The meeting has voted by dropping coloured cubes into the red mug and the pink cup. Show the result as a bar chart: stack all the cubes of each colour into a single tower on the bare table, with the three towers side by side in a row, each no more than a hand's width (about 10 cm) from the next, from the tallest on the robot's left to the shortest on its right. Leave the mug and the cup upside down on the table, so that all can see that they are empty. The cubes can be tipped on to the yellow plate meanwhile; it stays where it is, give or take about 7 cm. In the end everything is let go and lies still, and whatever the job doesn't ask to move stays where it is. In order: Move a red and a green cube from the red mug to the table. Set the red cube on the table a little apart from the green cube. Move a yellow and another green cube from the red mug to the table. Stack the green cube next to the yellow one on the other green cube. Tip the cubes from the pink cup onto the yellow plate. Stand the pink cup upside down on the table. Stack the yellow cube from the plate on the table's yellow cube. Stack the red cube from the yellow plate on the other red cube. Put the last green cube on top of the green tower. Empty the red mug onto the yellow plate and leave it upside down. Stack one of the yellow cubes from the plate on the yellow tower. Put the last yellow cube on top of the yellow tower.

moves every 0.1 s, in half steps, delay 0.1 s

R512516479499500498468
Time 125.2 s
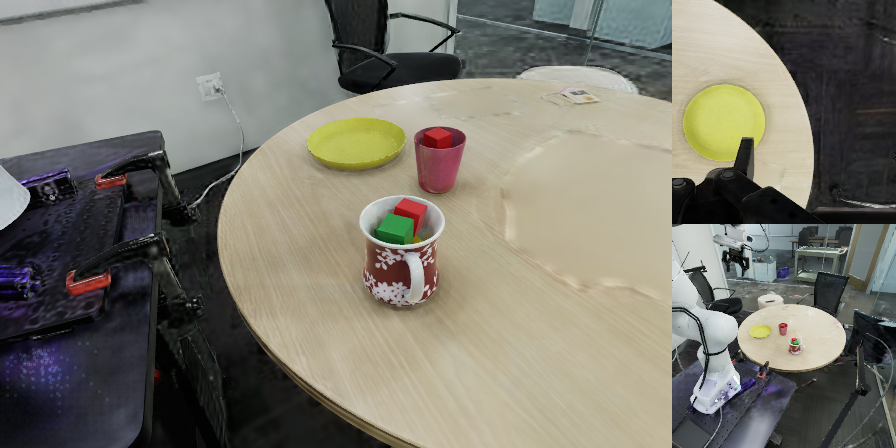C539 R465474418483597516451478585087e380401336

R523530460498500497468
R535546439497502495471
R545554425495500493481
R546556419495500493490
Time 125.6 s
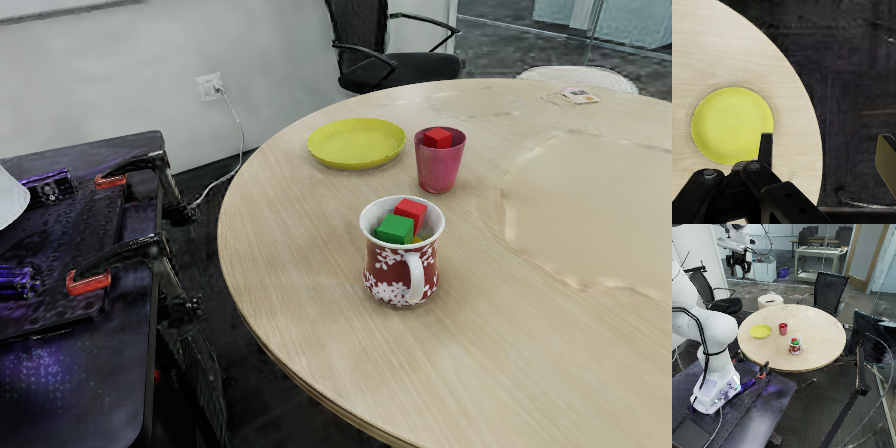C539 R468479412483597515453479585057e381401336

R532538441497500492500
R532538441497500492500
R534540440496498491500
R540546428496498491500
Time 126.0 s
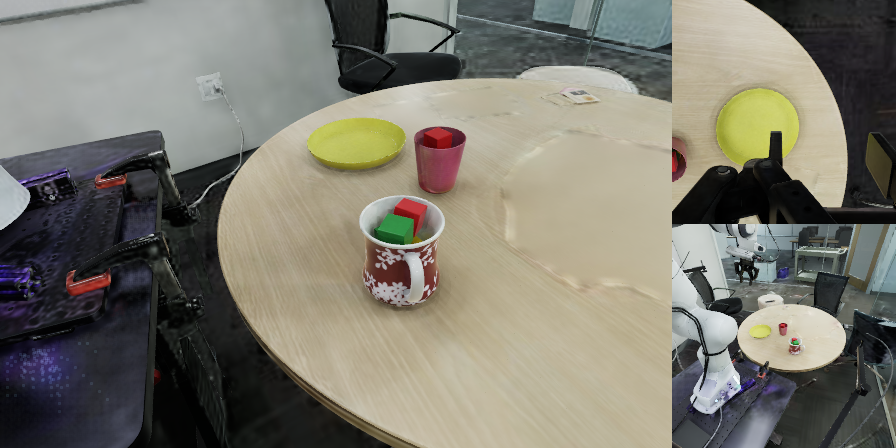C539 R473486404484598513453481586056e381401335

R530534442497498492500
R531536439495498493500
R534540437494498492500
R540548428493500490500
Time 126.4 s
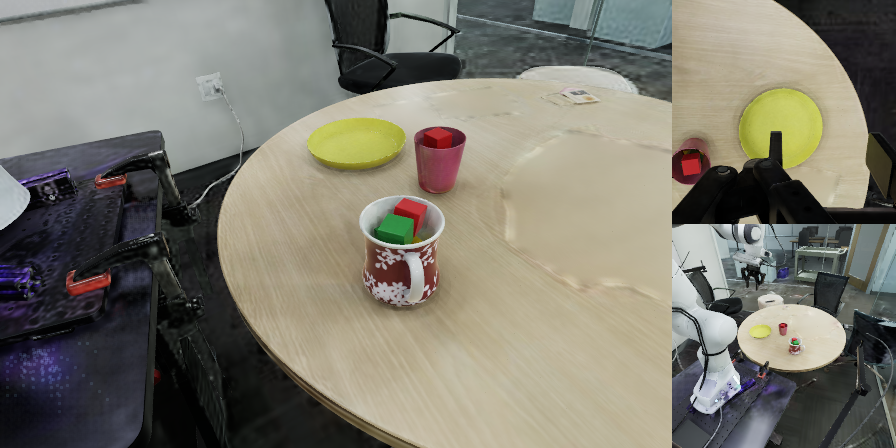C539 R477491396486598512453482587056e381401335

R534538444495498493500
R535540442495498493500
R540544438495498493500
R546552429494498492500
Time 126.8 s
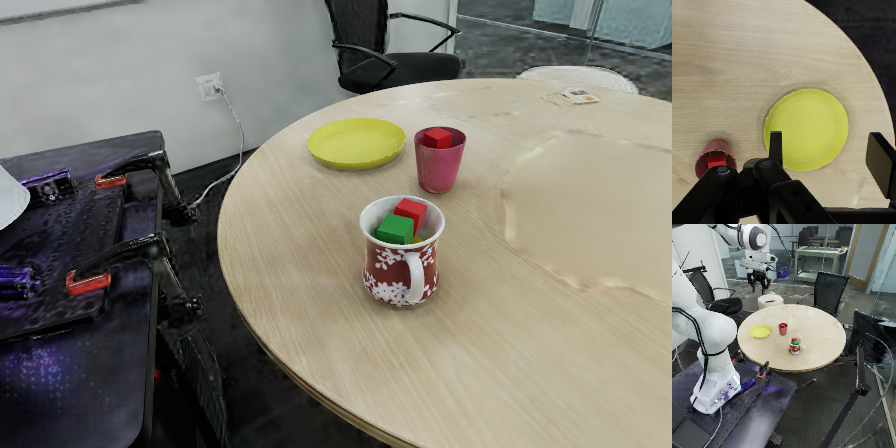C539 R481497388488599511454485587056e382401335

R534540444495498493500
R536542443495498493500
R538544439495498493500
R544550430494498492500
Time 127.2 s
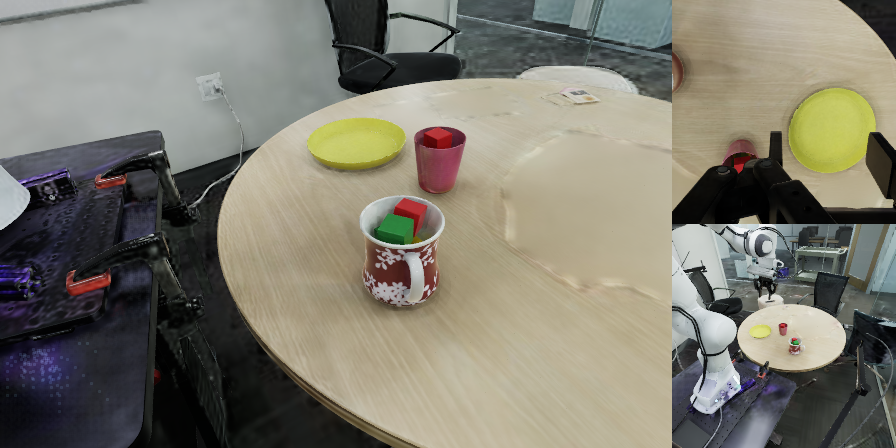C539 R486503380490599509454487588056e384401335

R536540443494498495500
R538542442494498495500
R540544438494498495500
R546552429493498493500
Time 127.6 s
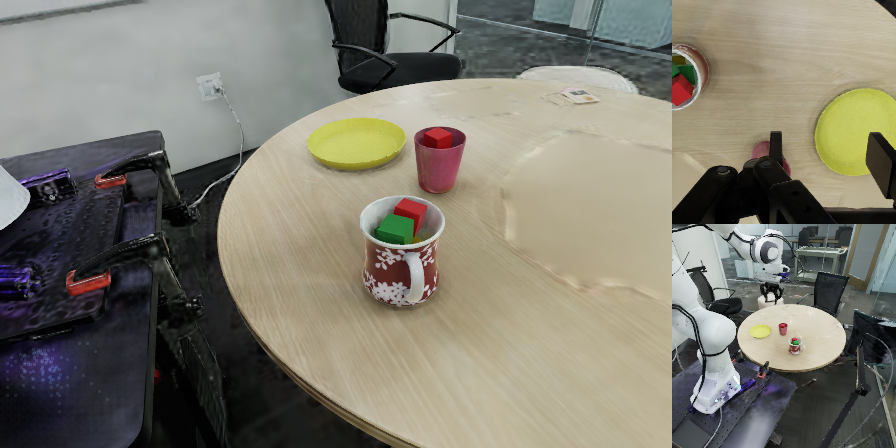C539 R491509371492599507454490588056e387401335

R536540443495498493500
R537544440495498496500
R540544438494498495500
R546550429493498493500
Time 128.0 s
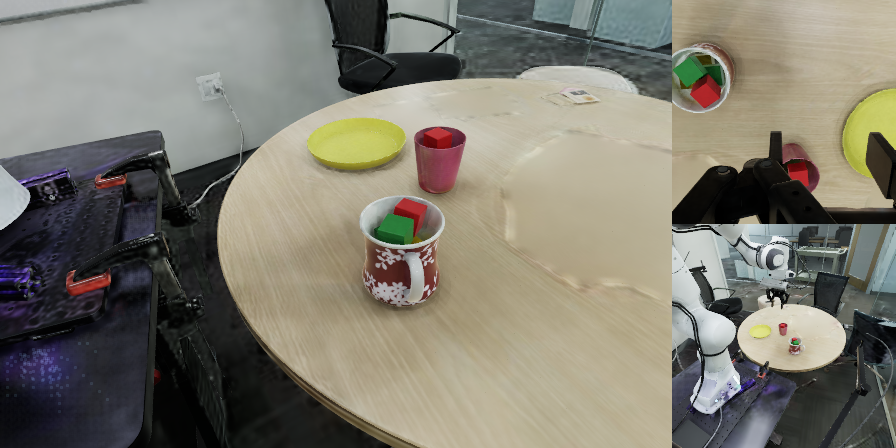C539 R495516363494600506455492589056e392401336

R536540443494498495500
R537544440495498496500
R538544439494498495500
R542546434494498495500
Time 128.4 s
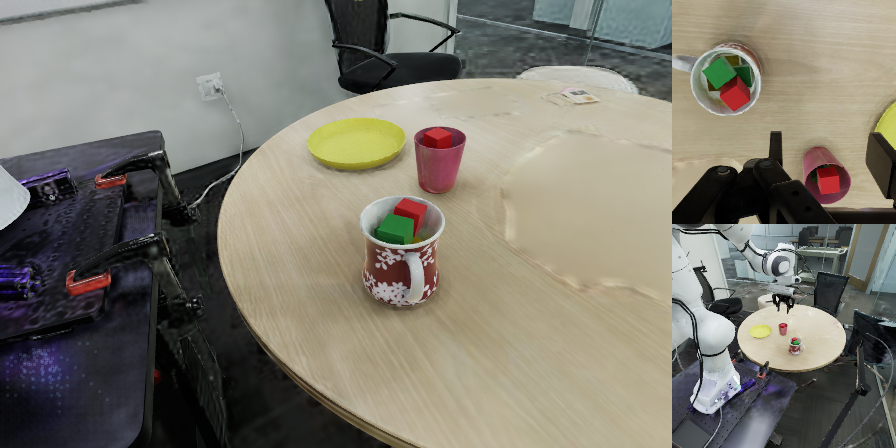C539 R500522355496600504456494589056e397402337

R538540442494498495500
R535534449495496496500
R532528456495496496500
R531522461495496496500
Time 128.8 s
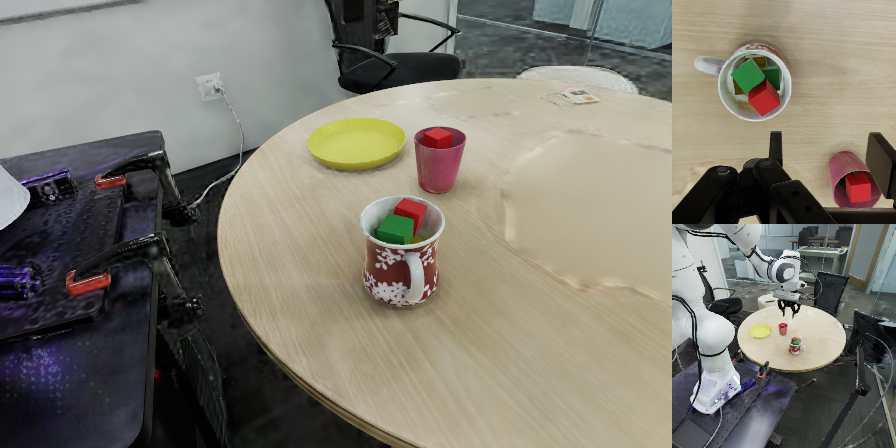C539 R503528347497600503456496590056e402403337

R531518464495498496500
R529516468495498496500
R527514472495496496500
R525512473495496496500
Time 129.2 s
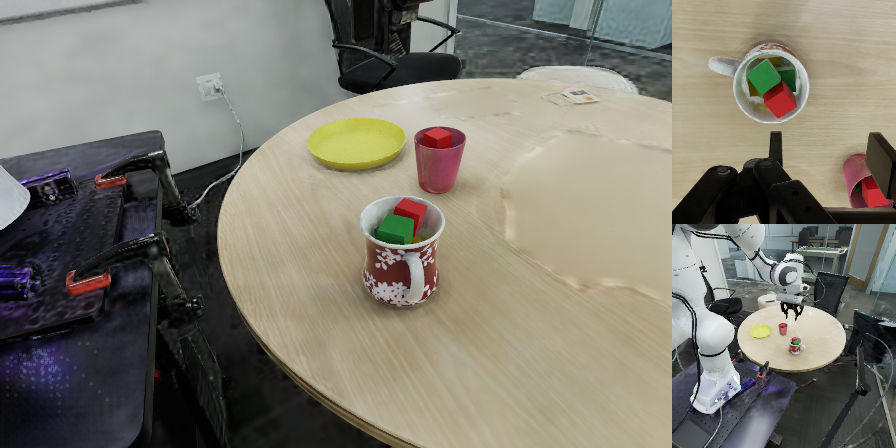C539 R505531344498600502457497590056e405403338

R525510473498496497500
R525510473
R523508477
R520506484
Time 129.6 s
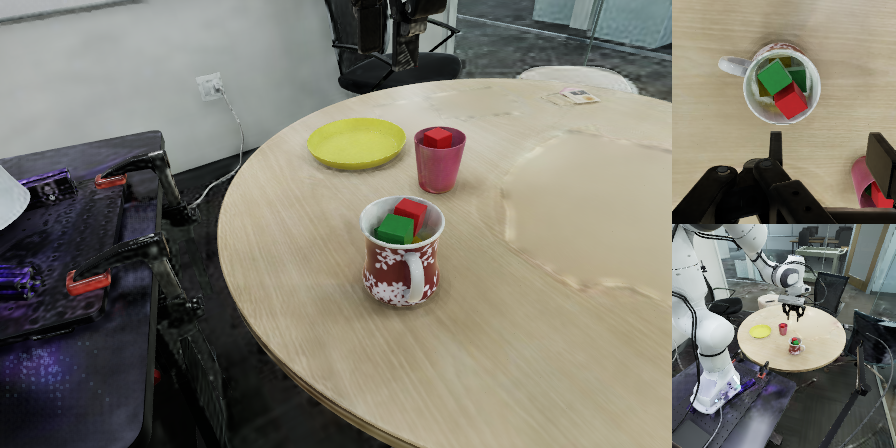C539 R507533341499600501456498590056e407404338

R518502487
R516500491
R516500491
R514500493
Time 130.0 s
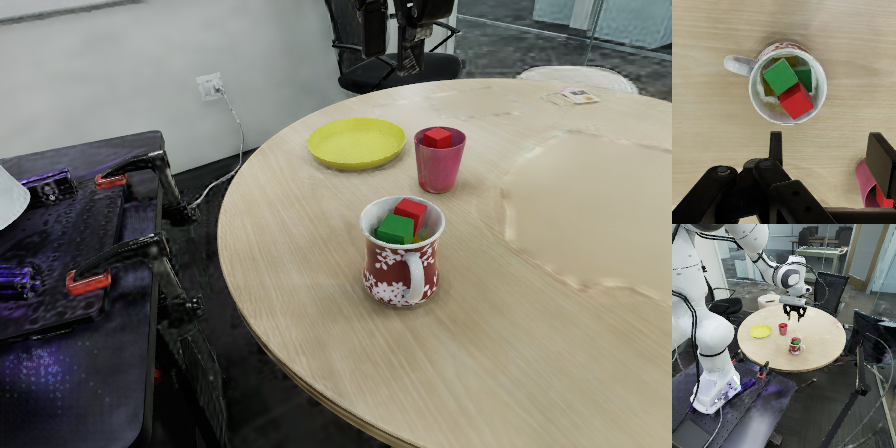C539 R508533340499600501456499590056e408404338

R508502494
R505502497
hold
hold
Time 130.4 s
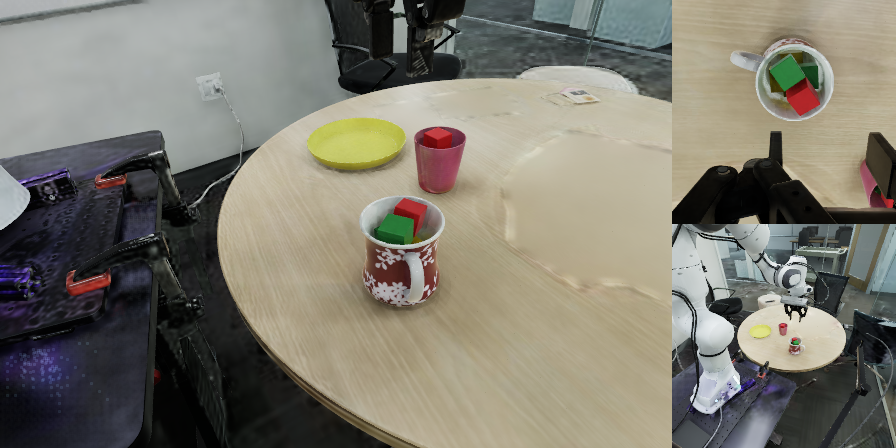C539 R509533339500600501455499589056e409404338

hold
hold
R498504501499492498500
R501510502499482498500
R502538499499470498490
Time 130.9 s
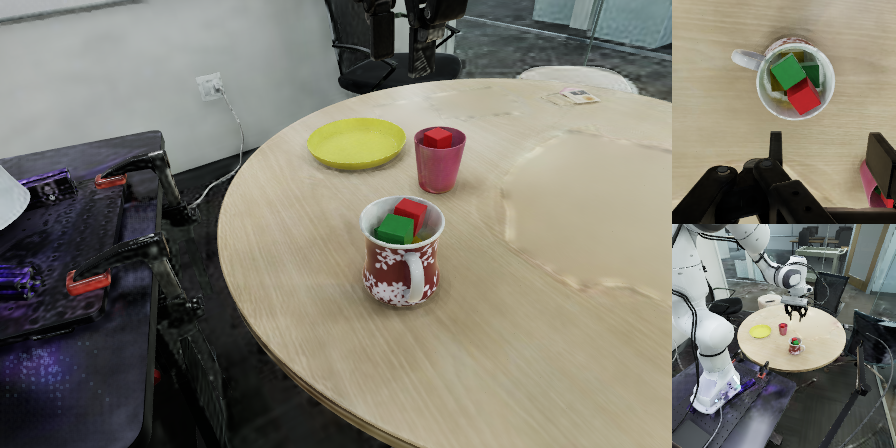C539 R510534339500600501453499588056e410404338

R503564498498460501490
R502588496498458501492
R500604497500460503500
R499598498501466502500
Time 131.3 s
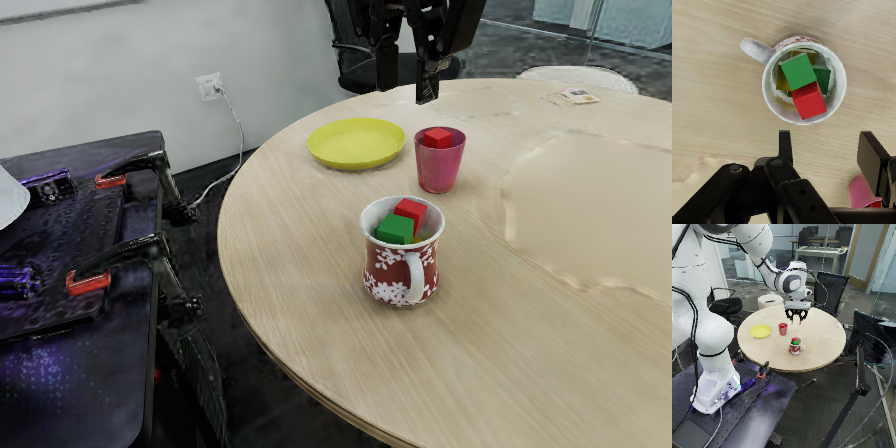C539 R511541338500600499437501578045e415406339

R498594501503470500500
R498582504503472500500
R499570506503474500500
R497558507503478500500
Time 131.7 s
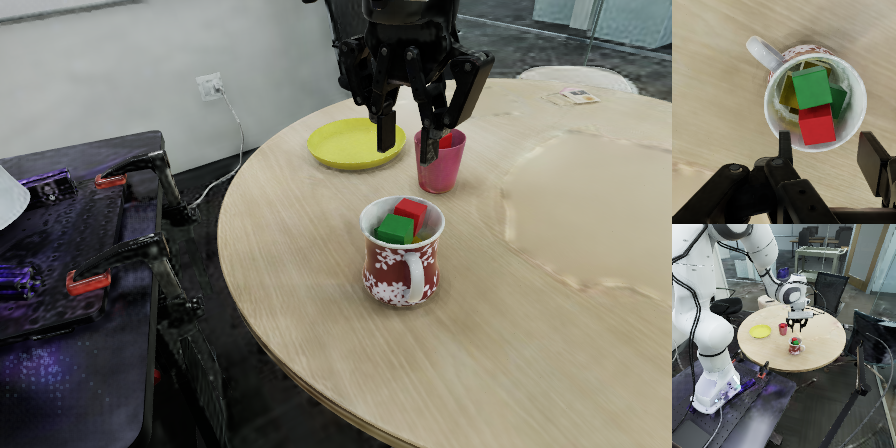C539 R511555337500600499425501566045e424410341

R500540507504486499500
R500530507504488499500
R501524509503488498500
R501522509503488498500
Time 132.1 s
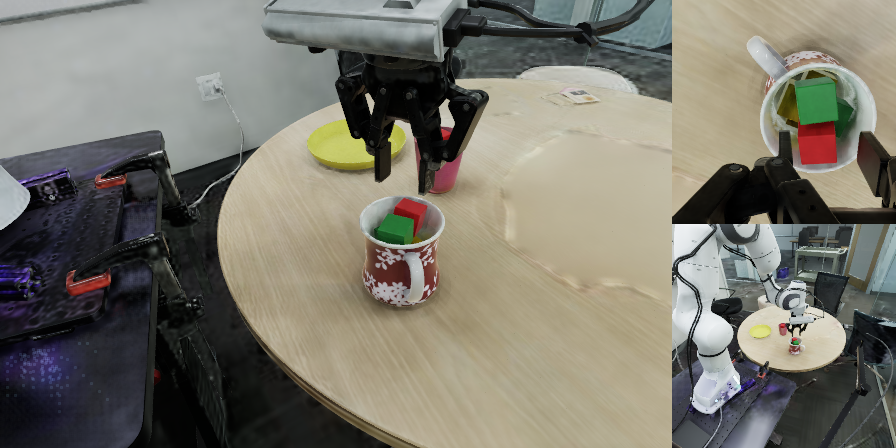C539 R510562336499600499419500558045e430413342

R500520510502488499500
R497520509503490500500
R497520509503490500500
R499520508503490500500
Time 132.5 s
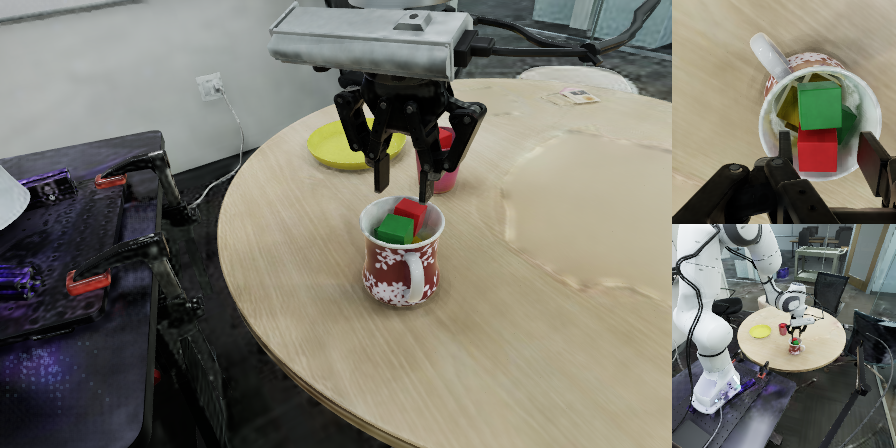C539 R510565336500600499415500553045e432415342

R500516507503492498500
R501510509
R501504509
R500500510
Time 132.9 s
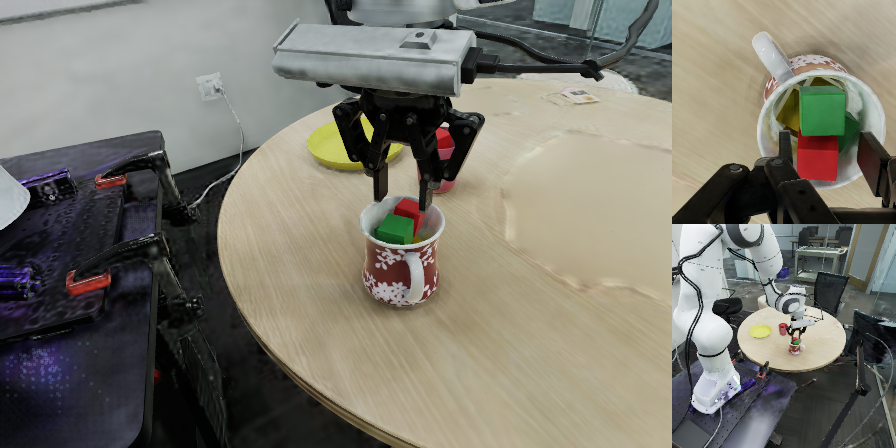C539 R510567336500600499413501549045e433416341

R500498510
R500498510
R499498508
R498498504
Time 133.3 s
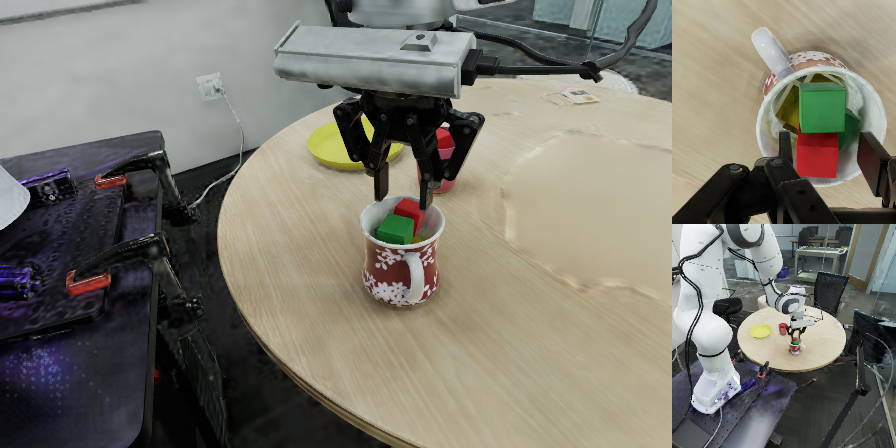C539 R510568337500600500413500549045e433416341

hold
hold
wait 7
R500510500500496500500
R503522500498492501500
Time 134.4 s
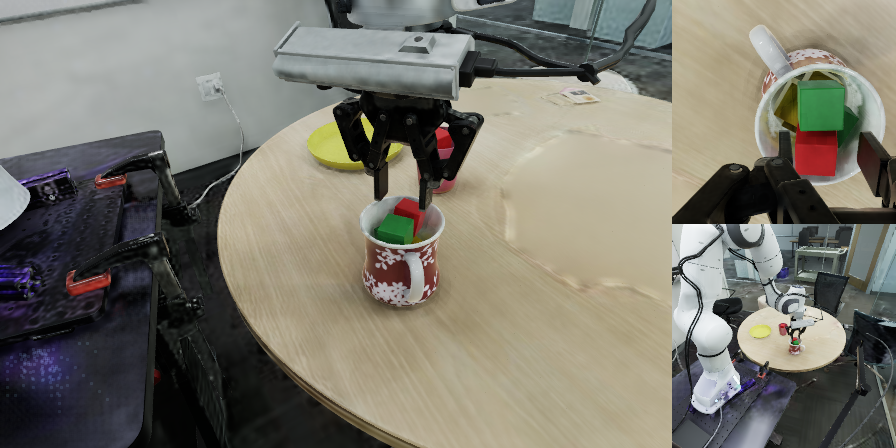C539 R510568337500600500413500549046e434416341

R504536499500494503500
R507548500
R506550498
R508548497
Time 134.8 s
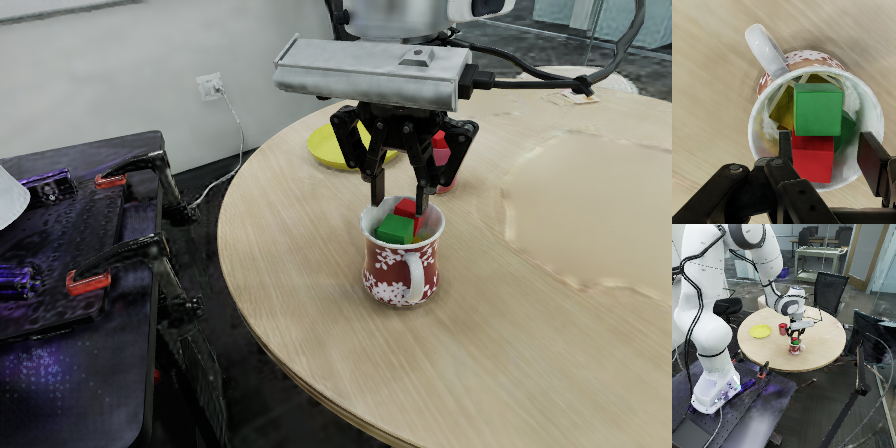C539 R509570338500600500412500547046e435417341

R510536498
R513526498
R516516499
R516512499
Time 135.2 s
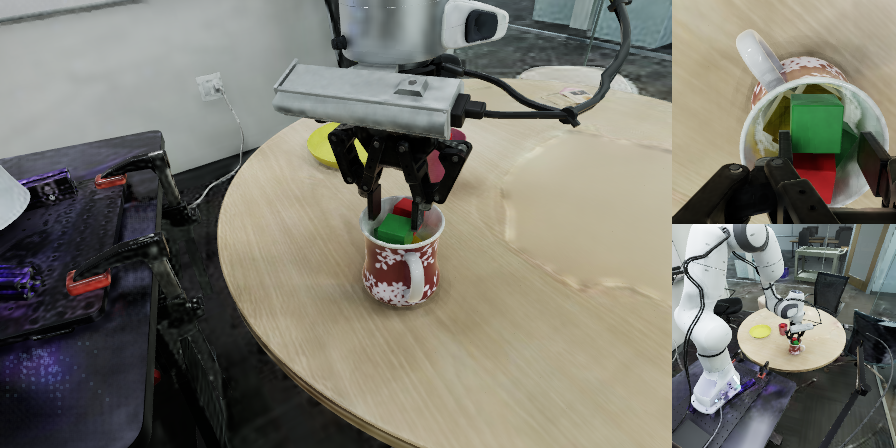C539 R508574337499600500412499547046e438419341

R514510500500500500460
R514512500500500500460
R512512499500500500460
R507510500500500500466
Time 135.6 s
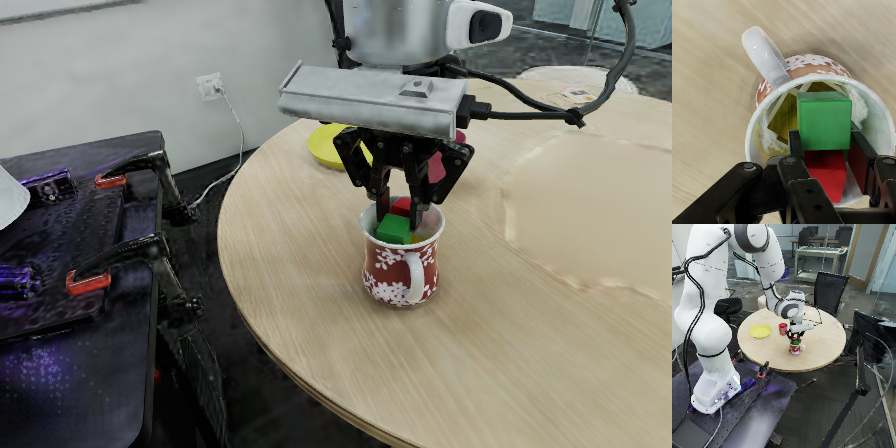C539 R510575337500600500412500547030e438419341

R504510499500500500470
R503510500500500500470
R502510499500500500470
R500510500
R500510500
R500508500
R500508500
R497498500
R493486500
R493468500
R493450500
R493428500
